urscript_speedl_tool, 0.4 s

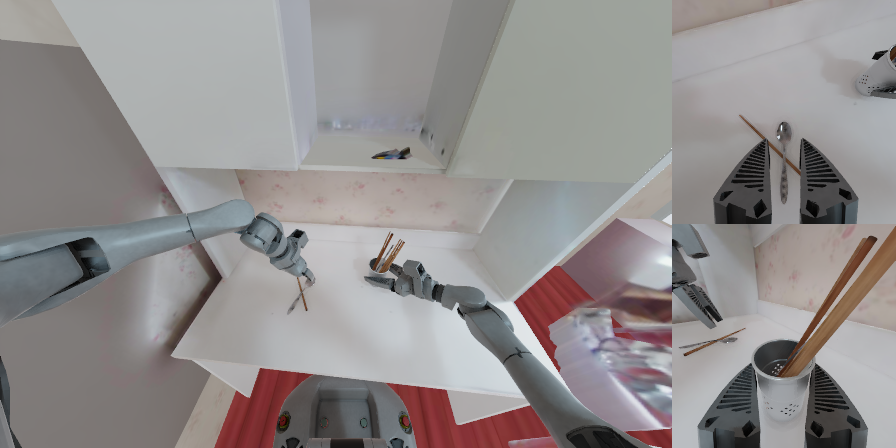R 157 643 491, -68 37 63, 68 0 73, 100. L -128 613 448, 16 94 31, 89 0 -45, 56. Base. Camera 699, -1 62 78, 100 1 0

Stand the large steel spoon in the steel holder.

speedl(in_tool([0.000, 0.000, 0.000, 0.00, 0.00, 0.00]), a=5) # right
rq_move(52) # right
speedl(in_tool([-0.003, -0.005, 0.046, 0.00, -0.20, -0.02]), a=5) # left
rq_move(133) # left
set_base([0.000, 0.000, 0.000])
